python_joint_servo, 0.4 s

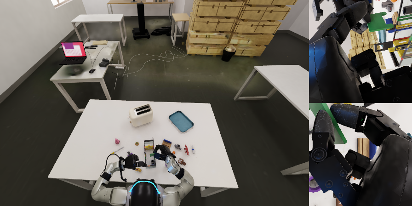R joints -26 -45 26 -43 18 73 5, 273 -43 143, -9 70 -71, 99 16 3, 4, tips 7 82 126, 5 93 123, -40 44 61. L joints -1 54 -16 -17 23 -54 5, 179 57 132, -2 -61 -79, -6 79 -61, 88, tips -10 -32 131, -11 -136 134, -41 -42 56. Camera -64 -54 1088, 67 3 -74, 4 -100 0
right.servo_j([-0.458, -0.784, 0.450, -0.749, 0.319, 1.274, 0.092])
right.gripper.move(0.004)
right.move_thumb(0.007, 0.082, 0.126)
right.move_index(0.005, 0.093, 0.123)
right.move_middle(-0.040, 0.044, 0.061)
left.servo_j([-0.009, 0.946, -0.287, -0.297, 0.410, -0.945, 0.087])
left.gripper.move(0.088)
left.move_thumb(-0.010, -0.032, 0.131)
left.move_index(-0.011, -0.136, 0.134)
left.move_middle(-0.041, -0.042, 0.056)

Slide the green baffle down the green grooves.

right.servo_j([-0.509, -0.598, 0.602, -0.718, 0.253, 1.386, -0.050])
right.gripper.move(0.000)
right.move_thumb(0.007, 0.081, 0.126)
right.move_index(0.005, 0.093, 0.124)
left.servo_j([-0.013, 0.948, -0.292, -0.293, 0.406, -0.947, 0.083])
left.gripper.move(0.094)
